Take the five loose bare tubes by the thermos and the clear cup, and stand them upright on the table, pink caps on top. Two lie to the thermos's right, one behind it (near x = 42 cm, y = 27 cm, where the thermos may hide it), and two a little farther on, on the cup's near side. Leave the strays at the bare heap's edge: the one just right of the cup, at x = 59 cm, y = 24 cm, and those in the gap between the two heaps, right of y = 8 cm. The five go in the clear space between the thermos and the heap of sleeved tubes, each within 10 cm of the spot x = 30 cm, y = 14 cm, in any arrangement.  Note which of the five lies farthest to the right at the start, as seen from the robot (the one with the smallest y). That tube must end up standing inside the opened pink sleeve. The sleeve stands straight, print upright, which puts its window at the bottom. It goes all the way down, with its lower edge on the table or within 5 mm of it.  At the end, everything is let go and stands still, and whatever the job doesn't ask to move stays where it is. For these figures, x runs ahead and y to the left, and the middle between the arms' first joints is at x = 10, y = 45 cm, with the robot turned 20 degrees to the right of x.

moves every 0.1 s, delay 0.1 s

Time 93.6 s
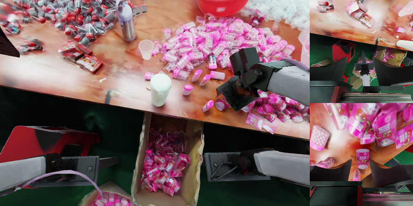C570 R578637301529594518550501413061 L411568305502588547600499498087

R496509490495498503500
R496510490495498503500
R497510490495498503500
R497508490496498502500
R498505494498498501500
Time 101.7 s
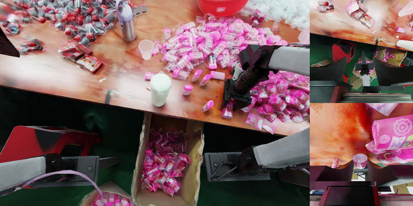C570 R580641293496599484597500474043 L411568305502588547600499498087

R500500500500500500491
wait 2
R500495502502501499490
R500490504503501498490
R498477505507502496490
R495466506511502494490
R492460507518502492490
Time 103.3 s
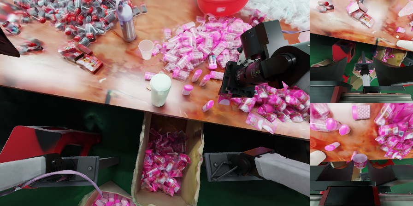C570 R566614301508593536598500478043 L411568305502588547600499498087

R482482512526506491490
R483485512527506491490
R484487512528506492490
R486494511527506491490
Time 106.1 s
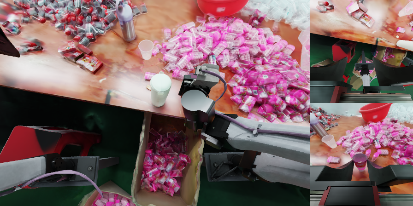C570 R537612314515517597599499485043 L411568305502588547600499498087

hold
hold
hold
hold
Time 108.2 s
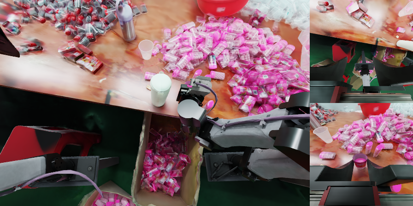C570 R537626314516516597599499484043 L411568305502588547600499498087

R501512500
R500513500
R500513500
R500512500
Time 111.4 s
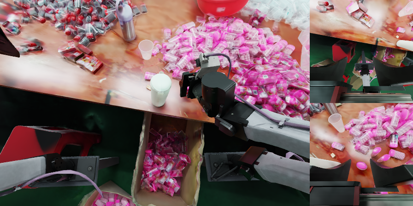C570 R535620318478543587597503523065 L411568305502588547600499498087

R476489528494467497500
R474489531495468496500
R472488533497468496500
R470490531498469496500
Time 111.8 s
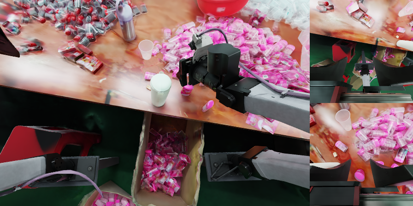C570 R530619328460554574589504546065 L411568305502588547600499498087

R471493528498470496500
R466496519499470495500
R460496512500469495500
R459497507501470495500
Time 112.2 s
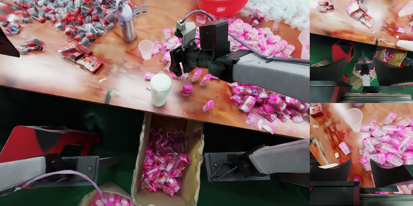C570 R522621337446563556574504567065 L411568305502588547600499498087

R459498505502470494500
R459500500502471494500
R461501497503471495500
R464501496503472495500
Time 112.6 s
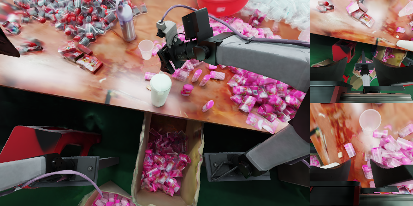C570 R511623337439570538555503583065 L411568305502588547600499498087

R467501495503473495500
R476498498504479498500
R479499498504482499500
R482500497502483499500
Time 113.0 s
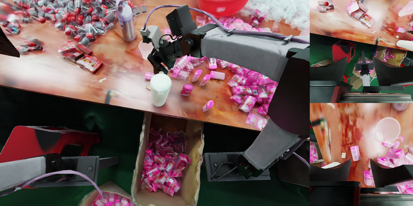C570 R503626336438575524537501593065 L411568305502588547600499498087

R483501496501485499500
R484502496501487500500
R487502497501490500500
R488502497500491501500
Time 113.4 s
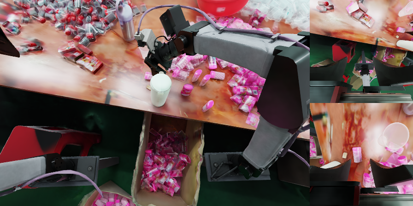C570 R500628334439577517527500596065 L411568305502588547600499498087

R490501498500493501500
R492502499501494502500
R493503499501495502500
R494503499501496502500
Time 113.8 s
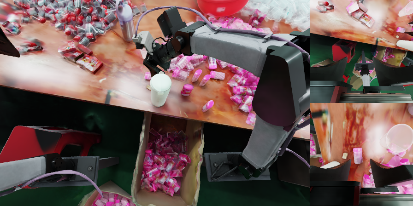C570 R499629334440578515524500597065 L411568305502588547600499498087

R495504498501496502500
R495504497500496502500
R497505495500496501500
R497505494499496501500
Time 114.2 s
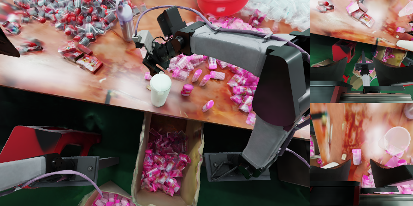C570 R499629335439577516524499597065 L411568305502588547600499498087

R497505494499496501500
R497504495499496501500
R498504496
R499503497
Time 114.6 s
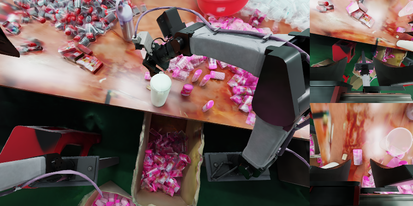C570 R498630334438577515522499598065 L411568305502588547600499498087

R499501499
hold
hold
hold
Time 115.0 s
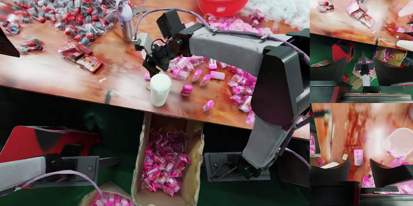C570 R498630334438577513520500598065 L411568305502588547600499498087

hold
hold
R501499504502501498487
R502498508503502495487
R503500509503503490492
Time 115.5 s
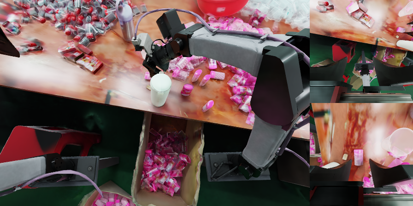C570 R498631333438577513520500598056 L411568305502588547600499498087

R503500512504504485500
R502503509503504482500
R502506505501504480500
R503504507502503485500
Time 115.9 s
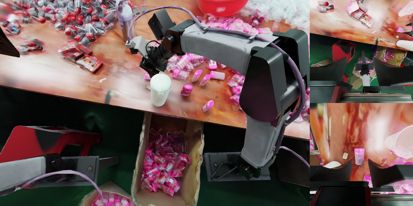C570 R498633332451587509521501598053 L411568305502588547600499498087

R502504508503503488500
R503503508503503489500
R502502507502503490500
R501503505502502492500
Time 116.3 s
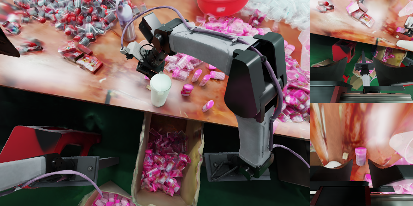C570 R498637331463593507520501598053 L411568305502588547600499498087

R500502505502502495500
R501501505501502496500
R501501504501502496500
R501500505502502497500
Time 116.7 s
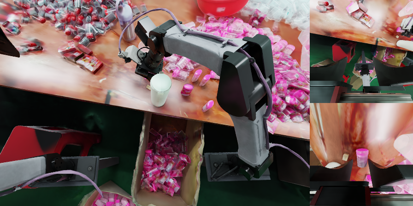C570 R498640330468595505519502598053 L411568305502588547600499498087

R501500506502502498500
R501497506502502498500
R501497506502502499500
R501496507502502499500
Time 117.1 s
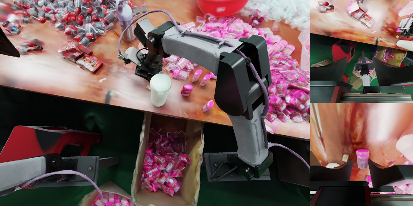C570 R498641329469595504519502598053 L411568305502588547600499498087

R501496506502502499500
R501496506503502499500
R501496506503502499500
R501496506502502499500
R500496505
R500497503
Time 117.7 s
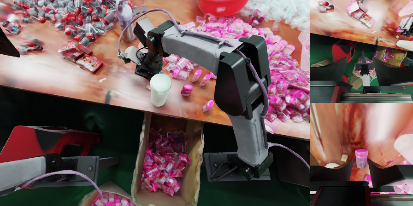C570 R498640331470595506519500598052 L411568305502588547600499498087

hold
hold
hold
hold
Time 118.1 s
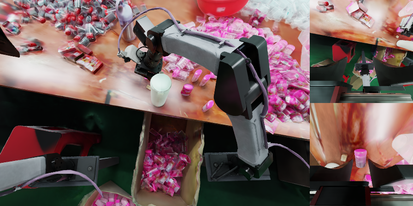C570 R498640331470595506520500598052 L411568305502588547600499498087

R501501500500500500475
R500500500500500500475
R501500500500500500486
R500500500500500500492
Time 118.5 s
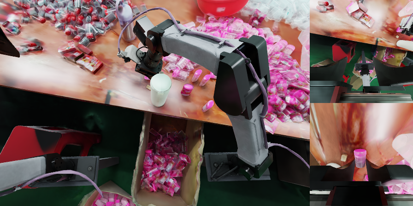C570 R498640331471595506521500598036 L411568305502588547600499498087

R500500500500500500492
R501500500500500500492
R499497500501497501490
R497493500501494502490
R498489502501487502490
R500485504502481503490
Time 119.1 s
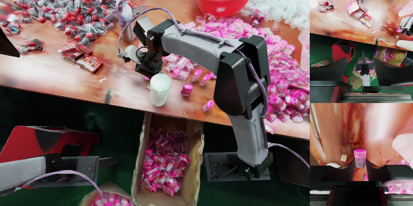C570 R498639331471596506519500598036 L411568305502588547600499498087

R498485506502476504490
R501487506502473503490
R502492507502471503490
R501497506502470504490
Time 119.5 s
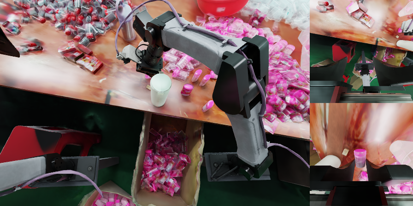C570 R499635331471596500498500600036 L411568305502588547600499498087

R501502506502470504490
R501504505502470504490
R502504506502470503490
R503504507502470503490
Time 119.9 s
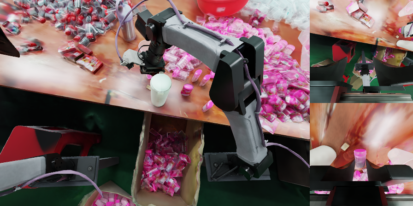C570 R501636331472596492472500596036 L411568305502588547600499498087

R501503507502477504490
R500504506502479504490
R501504503500479503490
R500505501499481502490
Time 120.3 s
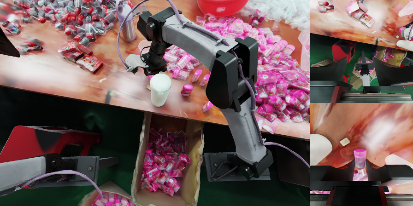C570 R502637332475596487451499587036 L411568305502588547600499498087

R500506501499484502490
R499504500499489502490
R498502499500493502490
R498501500500496503490
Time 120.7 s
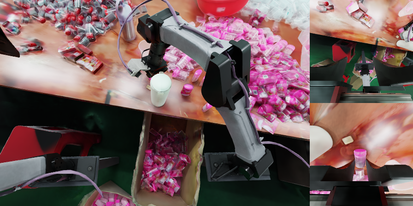C570 R502639332478596482440501580036 L411568305502588547600499498087

R499500499499497502490
R500500498499497502490
R499500499499498502490
R499500498499498502490
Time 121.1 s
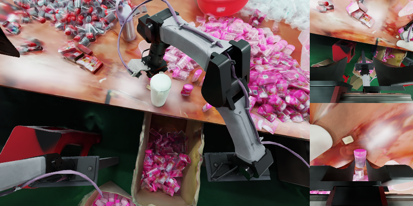C570 R502639332478596482438501579036 L411568305502588547600499498087

R500500498
R500500498
hold
hold
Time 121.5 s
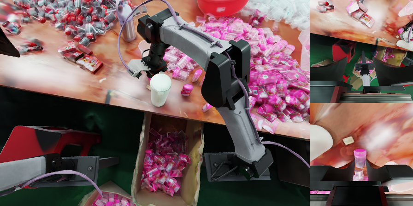C570 R502639332477595481437500578036 L411568305502588547600499498087

hold
hold
hold
hold
R501499500500500500524
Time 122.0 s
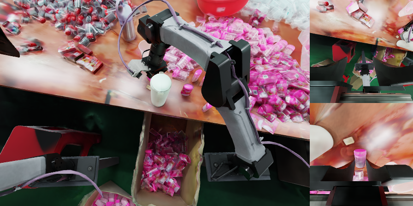C570 R502640331476595480437501578036 L411568305502588547600499498087

R501499500500500500524
R500498501501500500516
R499497501
R498497501
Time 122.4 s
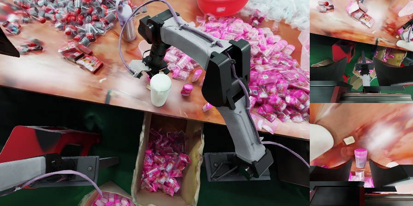C570 R503640331477595480437501578059 L411568305502588547600499498087

R498496501
R499497500503500497500
R500498499505501493500
R501495502510502489500
R502492504515503485500
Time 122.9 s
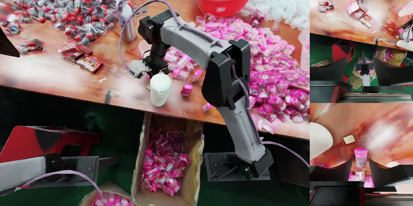C570 R503641332480596482437502578059 L411568305502588547600499498087

R500494502517504482500
R501494501518504480500
R500494502519505479500
R500494504520505479500
